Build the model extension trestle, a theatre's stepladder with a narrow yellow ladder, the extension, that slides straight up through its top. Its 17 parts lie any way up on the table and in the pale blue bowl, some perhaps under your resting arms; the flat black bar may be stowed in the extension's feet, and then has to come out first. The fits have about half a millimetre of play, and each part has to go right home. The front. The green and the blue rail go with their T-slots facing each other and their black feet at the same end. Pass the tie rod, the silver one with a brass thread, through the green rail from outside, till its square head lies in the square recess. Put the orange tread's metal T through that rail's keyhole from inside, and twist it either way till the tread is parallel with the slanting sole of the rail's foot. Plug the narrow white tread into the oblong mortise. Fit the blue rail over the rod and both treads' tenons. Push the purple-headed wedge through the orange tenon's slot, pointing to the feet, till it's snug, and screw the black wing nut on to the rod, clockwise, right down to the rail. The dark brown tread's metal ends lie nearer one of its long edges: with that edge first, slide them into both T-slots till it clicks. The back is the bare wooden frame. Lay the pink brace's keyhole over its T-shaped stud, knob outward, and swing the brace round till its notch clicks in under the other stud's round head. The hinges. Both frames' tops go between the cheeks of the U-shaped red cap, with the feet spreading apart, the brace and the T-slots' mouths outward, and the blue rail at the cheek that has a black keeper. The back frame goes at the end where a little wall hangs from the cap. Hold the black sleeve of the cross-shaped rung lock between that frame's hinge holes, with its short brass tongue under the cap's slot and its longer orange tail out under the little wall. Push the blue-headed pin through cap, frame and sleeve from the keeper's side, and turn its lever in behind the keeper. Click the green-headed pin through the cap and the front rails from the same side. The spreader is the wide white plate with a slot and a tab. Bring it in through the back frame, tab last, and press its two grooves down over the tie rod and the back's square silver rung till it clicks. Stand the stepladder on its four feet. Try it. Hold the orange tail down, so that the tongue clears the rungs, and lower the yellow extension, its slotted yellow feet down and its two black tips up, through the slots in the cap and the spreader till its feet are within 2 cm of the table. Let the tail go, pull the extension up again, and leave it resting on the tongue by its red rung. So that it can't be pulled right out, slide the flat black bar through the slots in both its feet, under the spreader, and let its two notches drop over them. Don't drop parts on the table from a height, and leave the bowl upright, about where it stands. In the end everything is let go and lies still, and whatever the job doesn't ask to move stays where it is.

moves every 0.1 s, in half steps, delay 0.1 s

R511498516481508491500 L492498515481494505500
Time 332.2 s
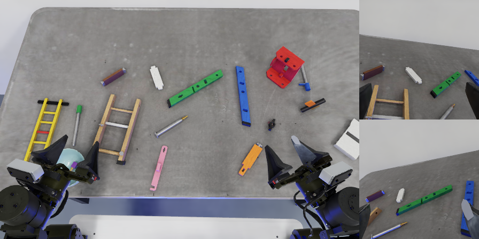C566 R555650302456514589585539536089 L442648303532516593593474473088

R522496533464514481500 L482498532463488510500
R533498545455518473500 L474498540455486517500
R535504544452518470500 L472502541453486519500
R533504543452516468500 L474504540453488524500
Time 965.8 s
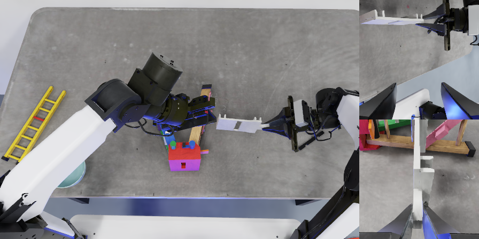C566 R556693325416555497498503600008 L515647304559580515581442492039

R446520492502486501494 L464620446513464563500
R467500501 L456614460524464558500
R487494504 L450610470532466555500
R499492502499504504494 L447600481541468549500
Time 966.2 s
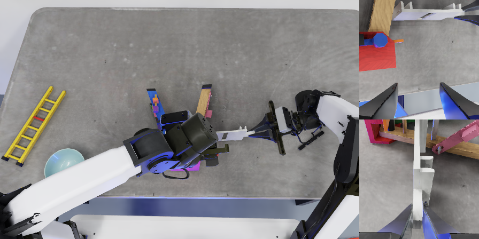C566 R551696325417556494493501600008 L511666295528589535595470500039

R498490501497504505494 L445592488548470545500
R498490501497504505494 L443582495552474539500
R498488501 L440572500558478536500
R498488501 L439562504562482530500
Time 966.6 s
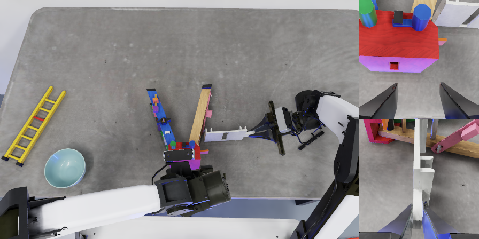C566 R551696325417556494493501600008 L504682292505577563599489505039

R496490501 L438556509566486527500
R496490501 L441546520556492522500
R496488501 L446538531546494516500
R496488501 L463516525530496510500
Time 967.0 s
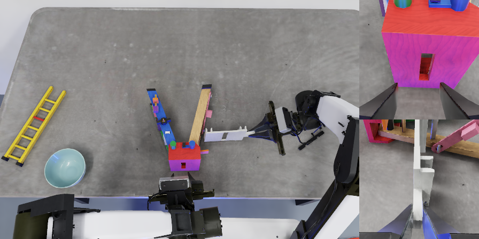C566 R551696325417556494494501600008 L498691293498558581600495507039

R496488501 L475502513518498512500
R496490501 L479494506511498511500
R496490501 L476496504508498512500
R498490501 L476498504508498512500
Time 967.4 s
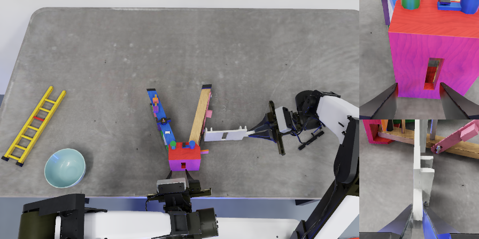C566 R551696325417555494494501600008 L498692295498554584600494507039

R498492501 L476498503508500512500
R498492501 L476498503508500512500
R498492501 L476498503506498515500
R498492501 L476496504506498513500
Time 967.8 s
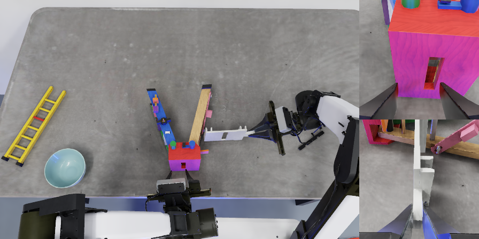C566 R551696325417555494494501600008 L498692295498554584600493507039

R498492501 L476496504508498512500
R498492501 L478496502508498512500
R498492501 L476496503508498512500
R500494500 L476496504508498512500
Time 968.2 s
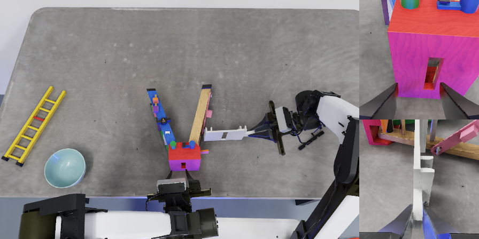C566 R551695325416554494494502600008 L498692295498554584600494507039

R500496500 L476496504508498512500
L476496504508498512500
L476496503508498512500
L476496503508498512500
L478496504508498512500
L478496504506498513500
L476496504506498513500
L478496502508500512500
